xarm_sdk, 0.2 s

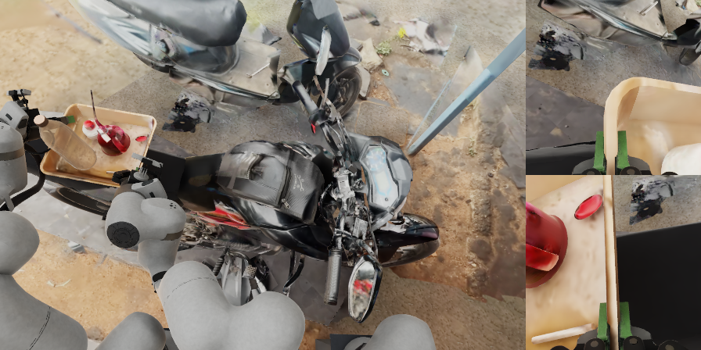R 515 395 968, 72 27 -64, -12 -86 -49, 10. L 694 654 982, 65 -35 -67, -12 -92 37, 10. Camera 111 -21 1910, 40 3 -92, 3 -100 -2
right.set_servo_cartesian([515.4, 395.5, 968.4, -142.6, -36.1, -31.9])
right.set_gripper_position(90)
left.set_servo_cartesian([694.4, 653.8, 982.0, 151.4, -39.9, 11.9])
left.set_gripper_position(91)

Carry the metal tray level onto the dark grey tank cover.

right.set_servo_cartesian([510.0, 388.5, 980.3, -144.6, -36.2, -29.4])
right.set_gripper_position(0)
left.set_servo_cartesian([684.1, 649.1, 984.9, 151.3, -37.5, 11.0])
left.set_gripper_position(4)
